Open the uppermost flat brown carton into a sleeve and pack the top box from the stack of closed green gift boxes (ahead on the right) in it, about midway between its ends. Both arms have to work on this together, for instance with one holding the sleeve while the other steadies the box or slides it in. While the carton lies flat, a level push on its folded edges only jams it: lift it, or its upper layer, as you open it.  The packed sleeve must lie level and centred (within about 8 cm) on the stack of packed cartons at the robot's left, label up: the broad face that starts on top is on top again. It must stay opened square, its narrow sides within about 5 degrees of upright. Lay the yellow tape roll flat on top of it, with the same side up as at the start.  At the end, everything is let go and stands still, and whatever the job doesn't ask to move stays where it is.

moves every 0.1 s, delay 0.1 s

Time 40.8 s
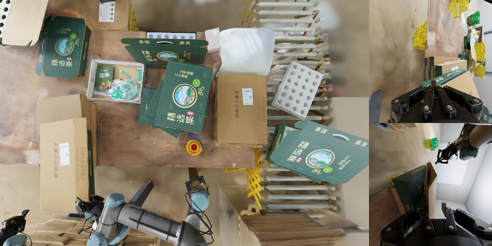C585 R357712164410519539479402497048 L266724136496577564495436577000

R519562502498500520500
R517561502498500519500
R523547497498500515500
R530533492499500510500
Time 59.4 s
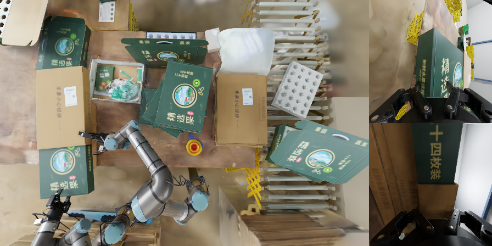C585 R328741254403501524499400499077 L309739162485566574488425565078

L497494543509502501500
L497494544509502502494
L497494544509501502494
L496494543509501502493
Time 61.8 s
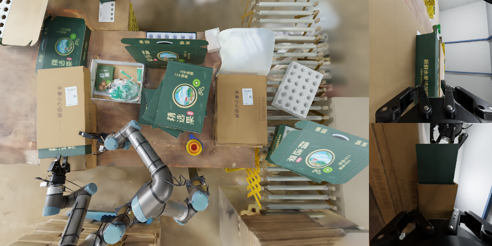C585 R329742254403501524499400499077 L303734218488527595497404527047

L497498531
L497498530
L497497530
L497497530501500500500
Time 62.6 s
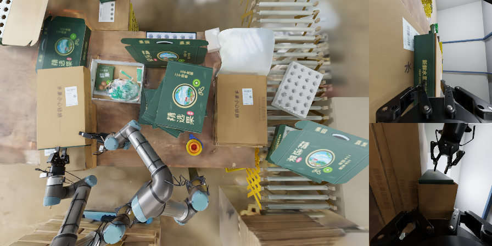C585 R329742254403501524499400499077 L302733229488525596498403525047

hold
R500499500 L501501495
L501501494
L501501495
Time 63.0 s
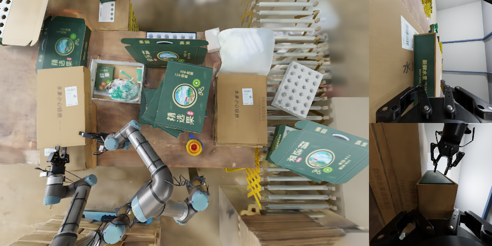C585 R329742254403501524499400499077 L302733230488525596498403524047

L500501497
L500500498
hold
hold
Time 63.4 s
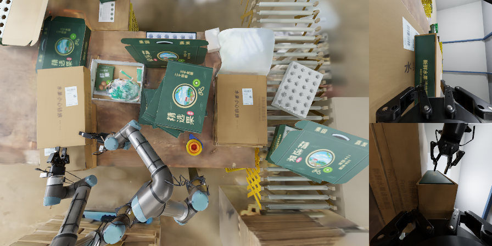C585 R329742254403501524499400499077 L302733229488525596498403525047

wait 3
L501501506
L501500510501501500500
L501500513501502499500
L501500516
L501500516
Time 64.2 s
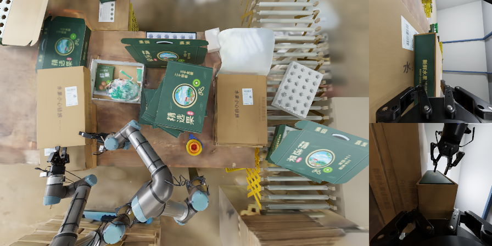C585 R329742254403501524499400499077 L302733231489524596498403524047

L500500516
L500500515
L501500512
L500500511501501500500
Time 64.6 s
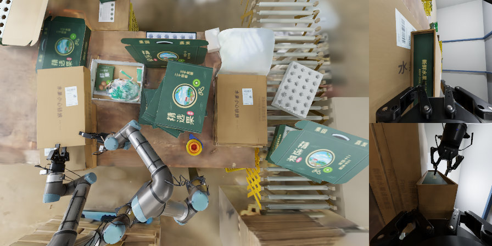C585 R329742254403501524499400500077 L302733235490524597497403524047

L500500511
L500500510
L500500510
L500500510
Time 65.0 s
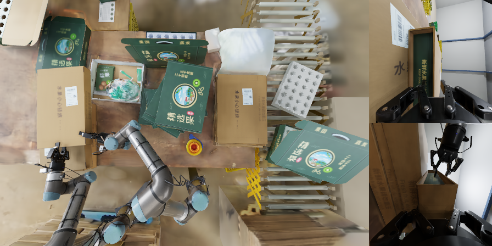C585 R329742254403501524499400500077 L302732237490523597498403523047

L500500509
L500500508
L500500507
L500500507
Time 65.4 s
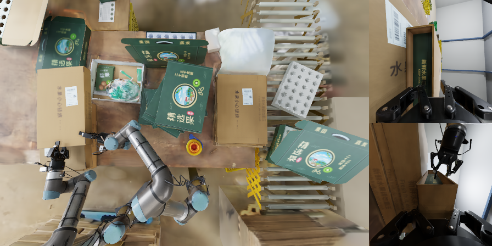C585 R329742254403501524499400500077 L301732238490523597498403523047

L500500506
L500500506
L500500506
L501500506
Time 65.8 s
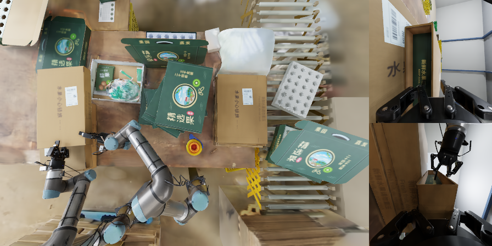C585 R329742254403501524499400500077 L301732239490523597498403523047

L501500506
L501500506
L500501506
L500501506
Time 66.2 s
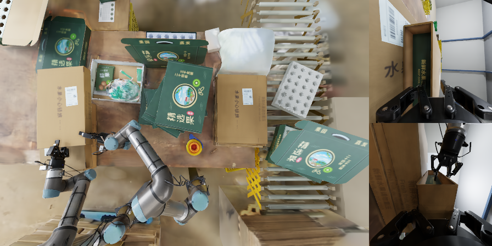C585 R329742254403501524499400500077 L301732240490523597498403523047

L500501506
L500501506
L500501505
L500501504
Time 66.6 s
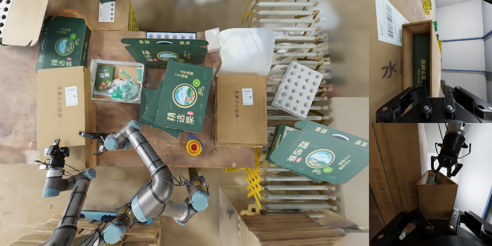C585 R329742254403501524499400500077 L301732241490523597498403523047

L501501503
L501501502
hold
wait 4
R500499500500500500514 L502500496502500500489
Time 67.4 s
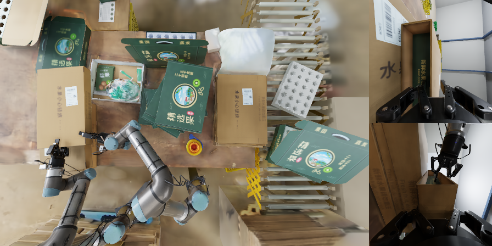C585 R329742254403501524499400500077 L301732242490523597498403523047

R500499500500500500511 L503499491503501500489
R500499500500500500511 L504499488503501500460
R500499500500500500511 L503499486502500500460
R512499497500500500511 L502500489501500500461
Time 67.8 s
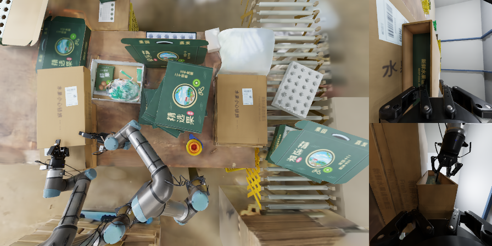C585 R329742254403501524499400500088 L302732240491521597498402521035

R524499494 L502499493501500500464
R542495489 L501498496501500500476
R555491486500498501500 L501498498500500500488
R563472485500492501500 L498498492500500500488
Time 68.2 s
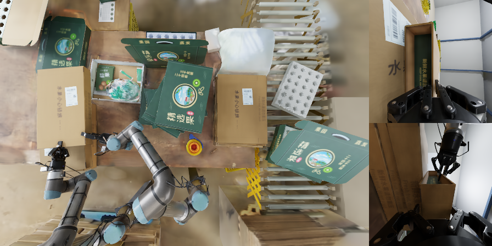C585 R333742252403501524499400500088 L302732238491521597498402521012

R568454486500487501500 L496497486500500500488
R570434486500481501500 L494497478
R572421486500477501500 L491497472
R576419482500475501500 L489497467
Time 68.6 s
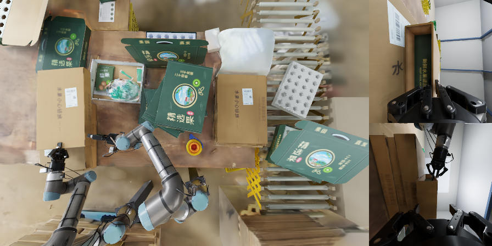C585 R351730249401501512499400500088 L302731235491521597498402521012

R580420479500474501500 L488497462501499500490
R586431472500475501500 L487498460
R591442465500476500500 L487498458501498500490
R597458457500477500500 L487498457
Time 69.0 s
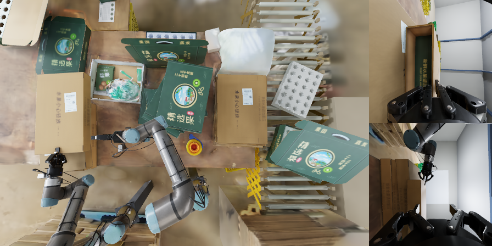C585 R370712244400500491500400500088 L299731226491521597497402521012

R602471450500478500500 L486498456
R606480445500479500500 L486498456500498501490
R608485442500480500500 L486498456
R609492444499483498500 L486498456501498501490
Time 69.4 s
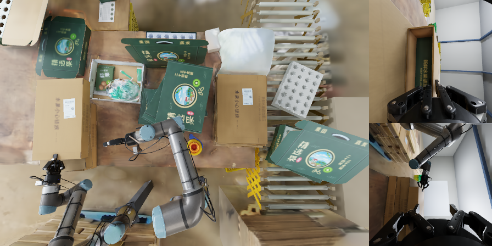C585 R395705233404500473500400500088 L296731216489521597497402521012

R609498446498486495500 L487498456
R611509456495493487500 L487498456501498500490
R612519464493500480500 L487498456
R613529472490507473500 L487498459
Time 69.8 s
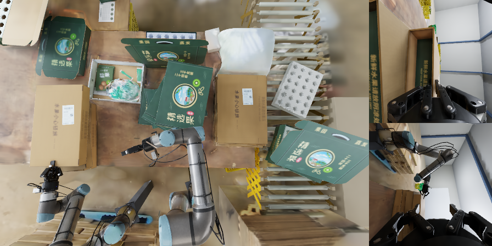C585 R422705221407504463494400503088 L293731205488521597497402521012

R614536478489512468500 L488499462500498500490
R612543483486516465500 L489500466
R611548486484519464500 L491501470
R607555489480523465500 L493500479
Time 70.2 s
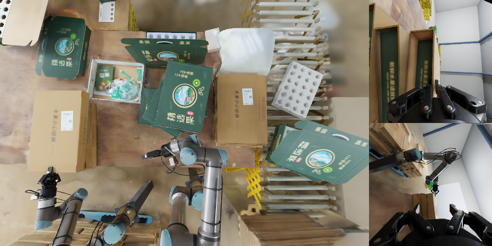C585 R449713216408525471470406514088 L290732196487521597497402521012

R604561491477526466500 L495500486
R599570494473531468495 L497500492
R594577497470536470494 L498500496
R591583499468539471492 L499500498
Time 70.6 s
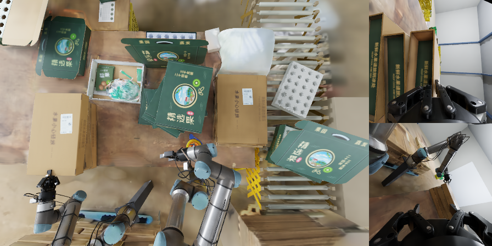C585 R474728215413547483451423540088 L289732193487521597497402521012

R589587500467542472490
R588589500466543473492
R587590500465544473494
R587590500465545473493
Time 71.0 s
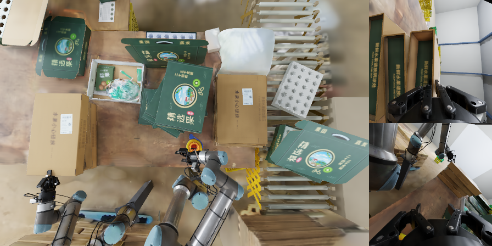C585 R495749215423564497456450574079 L289732193487521597497402521012

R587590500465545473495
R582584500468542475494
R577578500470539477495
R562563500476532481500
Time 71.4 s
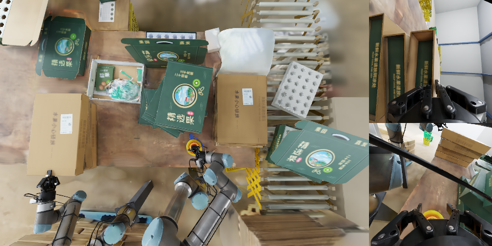C585 R515770215439579501479482596074 L289732193487521597497402521012

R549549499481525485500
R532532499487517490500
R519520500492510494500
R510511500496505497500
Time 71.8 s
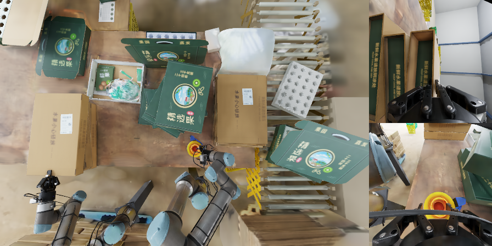C585 R526781215449586500497498600071 L289732193487521597497402521012

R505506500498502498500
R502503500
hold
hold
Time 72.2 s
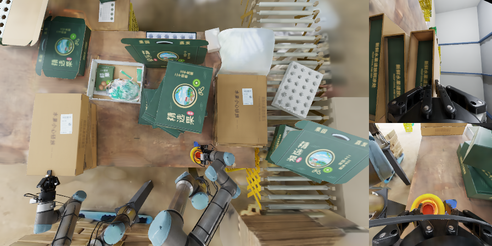C585 R528782215450587500499500600071 L289732193487521597497402521012

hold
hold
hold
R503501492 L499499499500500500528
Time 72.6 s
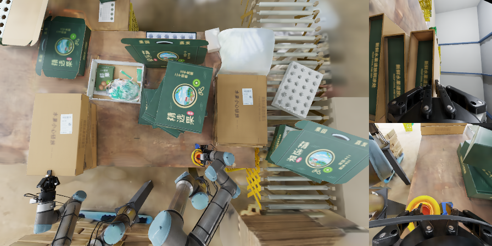C585 R528782215450587499499500600071 L289732193487521597497402521012

R506503483 L499499499500500500528
R511506470 L499499499500500500528
R515509458 L499500499500500500528
R517510452 L502497487501500500521
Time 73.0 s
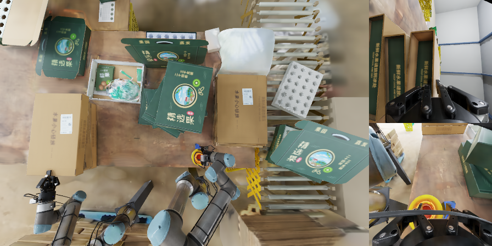C585 R529783212450587499499500600071 L289732193486521597497402521026

R518511449501501501500 L503494475501500501506
R516510455 L505493466
R513508463 L505492462
R505512475 L504494470
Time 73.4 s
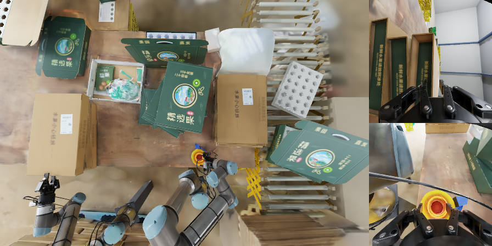C585 R534786199450587500499500600071 L290730187486520597497402520040

R497517485 L503496480
R491522492 L502498489
R487526496 L501499495
R486526498 L501500498
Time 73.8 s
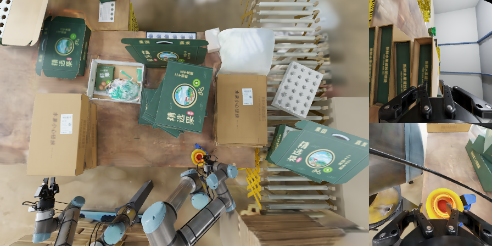C585 R533790196450586500500499600071 L290729182486520597498402520040

R485525499 L500500499
R489518500500500500495
R493512500500500500495
R496506500500500500460
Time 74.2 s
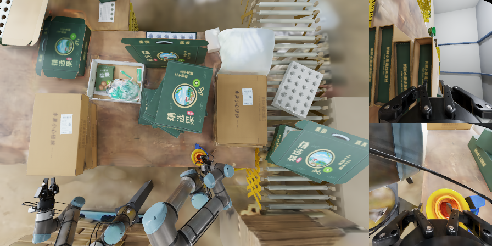C585 R530795195450586500500499600071 L290729182486520597498402520040

R498502500500500500460
R499500500500500500460
R499500501500500500460
R500499501500500500460
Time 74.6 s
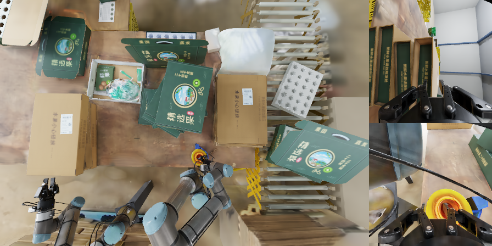C585 R529796195450587500500500600045 L290729182486520597498402520040

R500499500500500500460
R500500500500500500460
R500500500500500500460
R499487502 L499495491497499499500
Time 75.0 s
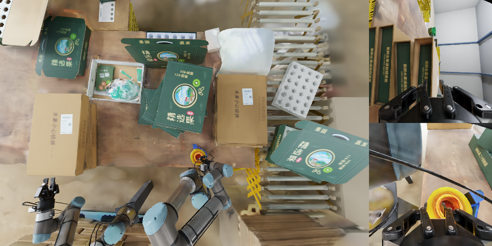C585 R529796195450587500500500600044 L290729182486520597498402520040

R498474503 L499490481494498498500
R496449506 L498482467490497498500
R493428508 L497476456486496497500
R480416510500501500490 L497473448484495497500
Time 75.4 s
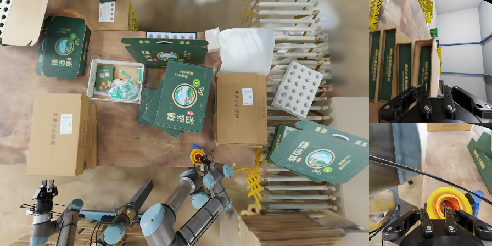C585 R529789196450586500500500600044 L290727177485526595496403525040

R467409512 L497470443483495497500
R444415513500503500490 L497469442483494497500
R426422513500505500490 L497469441483494497500
R410431513500506500490 L498473449485495497500
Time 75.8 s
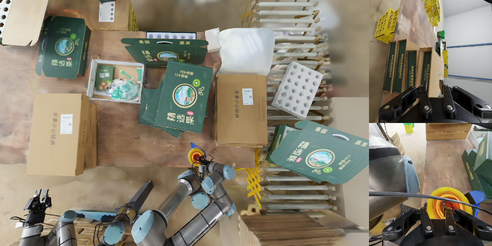C585 R519768199450586501501500600044 L289720164482540590491408539040

R400436512500506500490 L499477456487496498500
R394440512500506500490 L500484469491497499500
R391441512500506500490 L500490481494498499500
R390442512501507500490 L500494489497499500500
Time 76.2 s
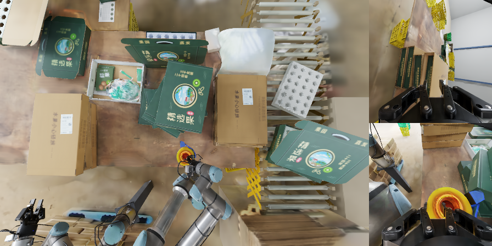C585 R496753203450587503506501600044 L288715154480549585488413547040

R389442512501507500490 L500497495
R388442512501507501490 L500498497
R387442512501507501490 L500499498
R386443511501506501490
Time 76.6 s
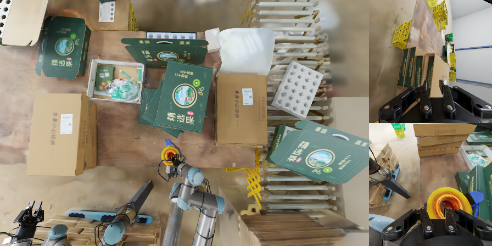C585 R470740206451587506512500599044 L288714153479550584488413548040

R386444511501506501490
R385448509500506501490
R384451508500506501490
R383455506500505501490
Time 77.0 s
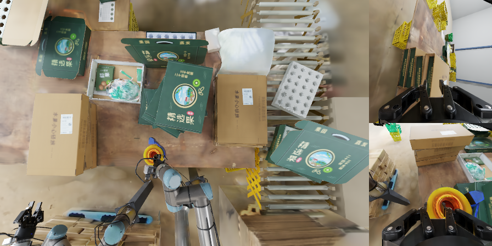C585 R443727208451587508517500598044 L288714153479550584488413548040

R382459505501505501490
R382463503501504501490
R381467501501504501490
R380471499501503501490
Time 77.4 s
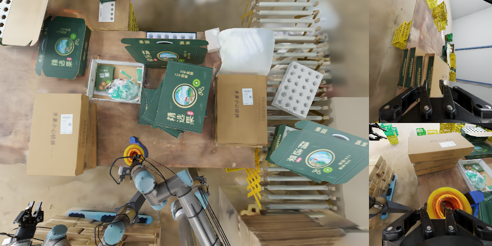C585 R416718209451587510521500598044 L288714153479550584489413548040

R379475497501503500490
R378479494
R378483492
R377487490
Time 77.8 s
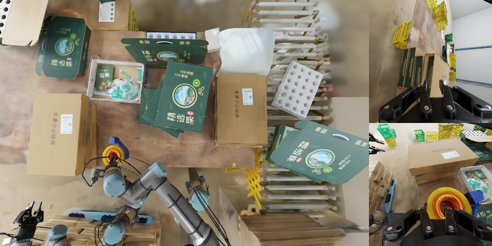C585 R387712208452587512523500597044 L288714153479550584488413548040

R376490489
R376493488
R376495487
R376496486
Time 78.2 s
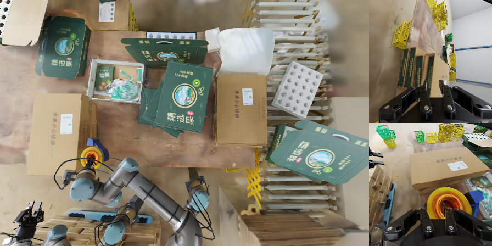C585 R357710205452587512524500597044 L288714153479550584488413548040

R376497485
R378497485
R380498485
R396505488
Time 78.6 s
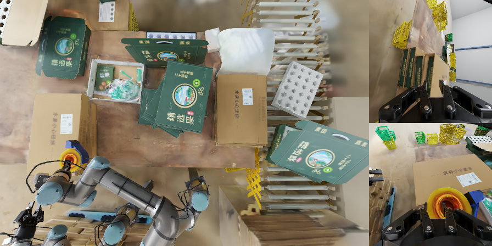C585 R328709202452587512524500597044 L288714153479550584488413548040

R412512490
R433524493
R448533496
R465533498
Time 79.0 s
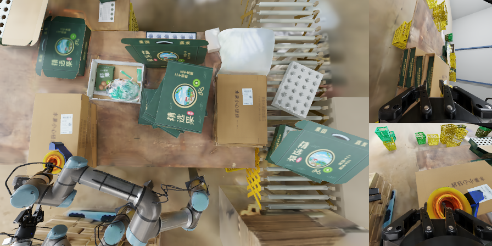C585 R307712199452587512524500597044 L288714153479550584488413548040

R477530499
R486521500
R492512501
R496506501
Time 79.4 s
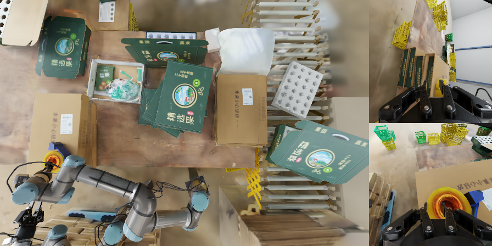C585 R302719199452587512524500597044 L288714153479550584488413548040

R498503501
R499502501
hold
hold
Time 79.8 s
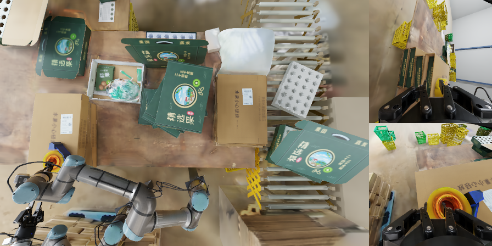C585 R302719199452587512524500597044 L288714153479550584488413548040

hold
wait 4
R500502500
R500504500
R500504500
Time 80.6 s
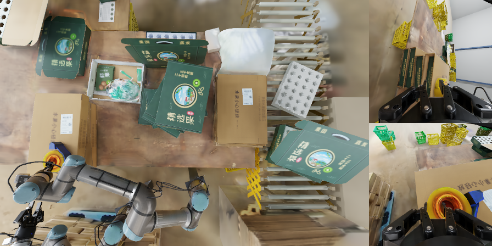C585 R301720199452587512524499597044 L288714153479550584488413548040

R500503500
R500501499500500500519
R501499499500500500518
R501498499500500500518
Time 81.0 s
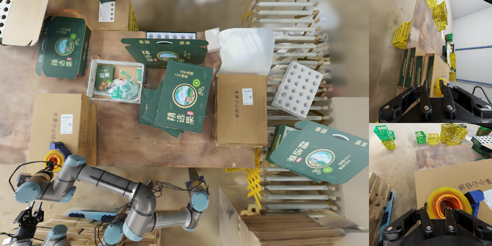C585 R301721199452587512524499597044 L288714153479550584488413548040

R501498499500500500518
R505490498500500500518
R510481497
R518470496
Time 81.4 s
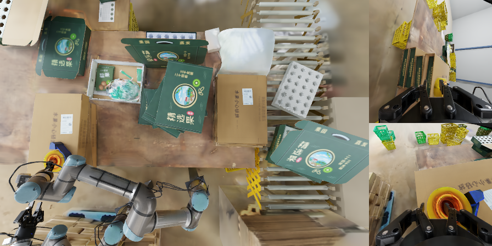C585 R302720199452587512524499597062 L288714153479550584488413548040

R526461495
R540457496
R552456497
R558460498
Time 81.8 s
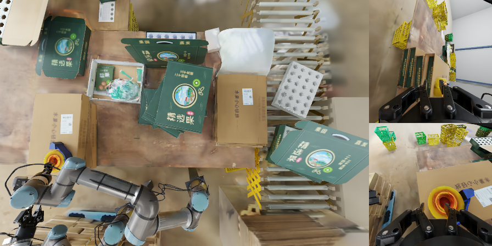C585 R309711198452587512524499597062 L288714153479550584488413548040

R561464498
R552471499
R542478500
R528486500
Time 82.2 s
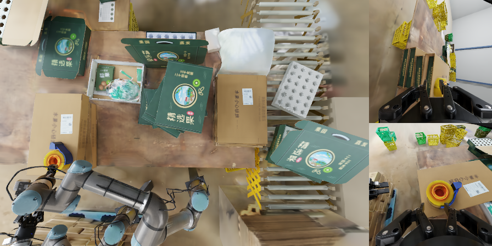C585 R323703197452587512524499597062 L288714153479550584488413548040

R517491501
R509495501
R504497502
R502499502
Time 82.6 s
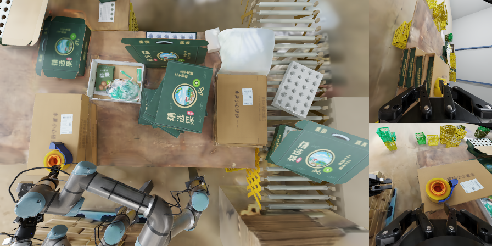C585 R327701197452587512524499597062 L288714153479550584488413548040

R501499502
hold
hold
hold
hold
